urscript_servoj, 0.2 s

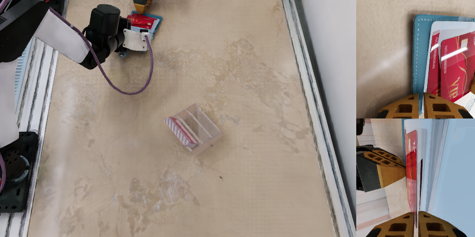R joints 56 121 52 38 -16 81, 248 138 31, 25 84 -48, -15 -46 -88, 1. L joints 4 117 66 -57 40 26, 287 220 13, -19 -65 -73, -21 -70 68, 0. Camera 382 -537 753, 2 44 -90, 100 -3 1
servoj([0.9732, 2.1073, 0.9140, 0.6714, -0.2746, 1.4201]) # right
rq_move(252) # right
servoj([0.0758, 2.0507, 1.1602, -0.9877, 0.6977, 0.4534]) # left
rq_move(255) # left

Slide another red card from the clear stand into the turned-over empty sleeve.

servoj([0.9731, 2.1100, 0.9146, 0.6624, -0.2779, 1.4150]) # right
rq_move(255) # right
servoj([0.0546, 1.9941, 1.1908, -1.0713, 0.6941, 0.4364]) # left
